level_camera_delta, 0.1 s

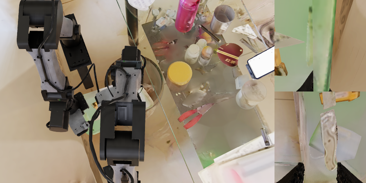R -40 1082 338, -11 99 -3, -37 -1 93, 39. L -204 1181 325, 19 98 0, -86 16 -49, 2. Camera 1247, 0 94 33, 100 0 0

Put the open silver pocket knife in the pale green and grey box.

R515462483498507500499 L513496500499504502498
